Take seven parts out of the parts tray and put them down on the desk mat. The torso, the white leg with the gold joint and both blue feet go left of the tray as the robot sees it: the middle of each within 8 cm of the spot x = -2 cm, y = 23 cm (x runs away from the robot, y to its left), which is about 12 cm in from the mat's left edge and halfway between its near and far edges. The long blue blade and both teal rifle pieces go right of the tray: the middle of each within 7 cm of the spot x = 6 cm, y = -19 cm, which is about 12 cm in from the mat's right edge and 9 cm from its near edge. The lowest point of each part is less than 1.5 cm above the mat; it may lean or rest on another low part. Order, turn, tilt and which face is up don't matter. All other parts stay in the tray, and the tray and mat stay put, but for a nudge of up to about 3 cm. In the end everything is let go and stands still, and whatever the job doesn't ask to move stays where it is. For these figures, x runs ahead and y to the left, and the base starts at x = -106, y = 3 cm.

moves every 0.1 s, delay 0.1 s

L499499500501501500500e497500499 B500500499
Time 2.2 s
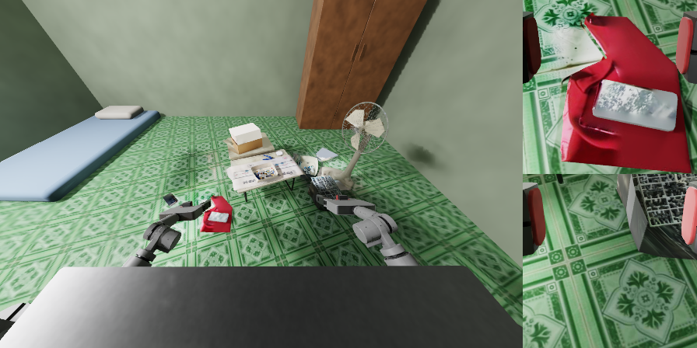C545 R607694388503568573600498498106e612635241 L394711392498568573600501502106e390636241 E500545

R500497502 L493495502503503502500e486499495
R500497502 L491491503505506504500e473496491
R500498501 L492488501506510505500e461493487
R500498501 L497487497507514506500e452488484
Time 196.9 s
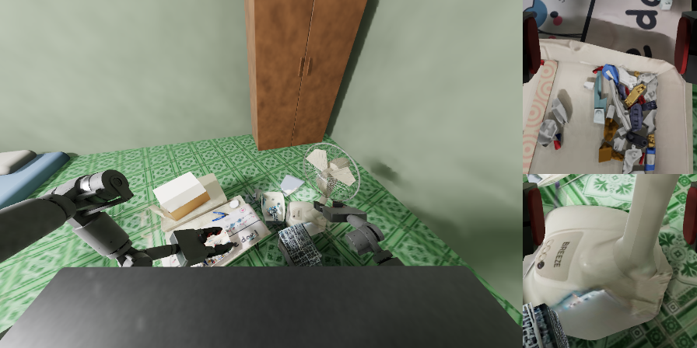C545 R611708391502568573600498500106e617632241 L448721338553573544565500424106e382575306 E500545

L493500498
L491500498499501501500
L491500497
L491500497499500501500
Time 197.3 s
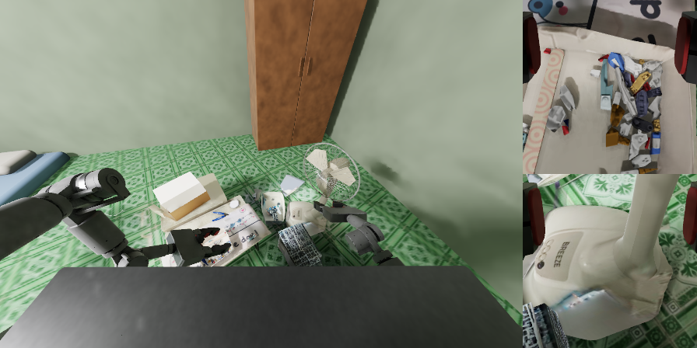C545 R611708391502568573600498500106e617632241 L444721337552574543564499423106e381573306 E500545

L493500497
L493500498500500501500
L493500498
L494500498499500501500
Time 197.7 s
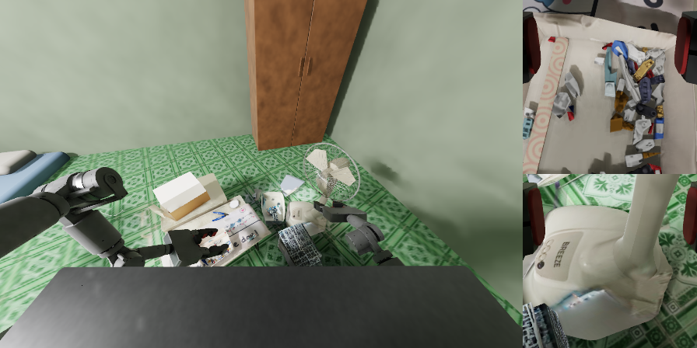C545 R611708391502568573600498500106e617632241 L441721336551575542564499423106e380572306 E500545

L495500499
L496499500
L496500498
L496500499
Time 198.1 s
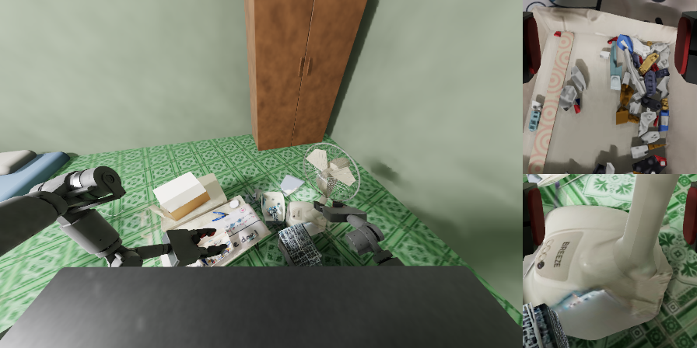C545 R611708391502568573600498500106e617632241 L439721335550576542564500423106e379571306 E500545

L497500499499500501500
L497501499e504498502
L497501499
L497502499
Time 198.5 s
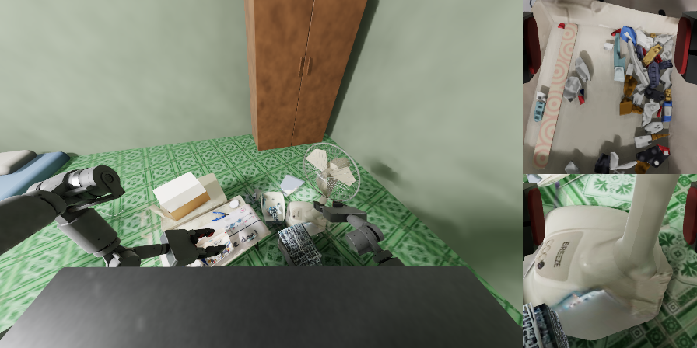C545 R611708391502568573600498500106e617632241 L437721335549577541564500423106e379570306 E500545

L497502499
L497502499
L497502499
L497502499499500501500e505499502
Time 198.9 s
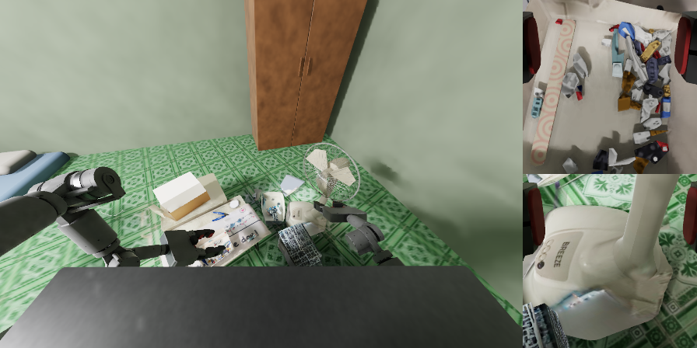C545 R611708391502568573600498500106e617632241 L437722334550577541564499423106e379570306 E500545

L497501499e506498503
L498501500
hold
hold
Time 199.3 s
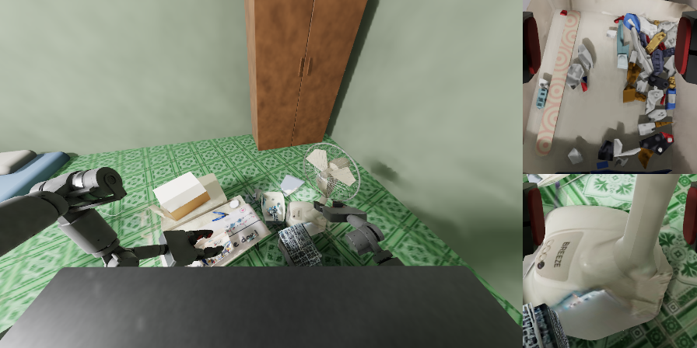C545 R611708391502568573600498500106e617632241 L434723334549578540564500423106e380570306 E500545

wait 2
L502503501500494501495
L503507503499488501495
L502509504499486501492
L503509504499486501492
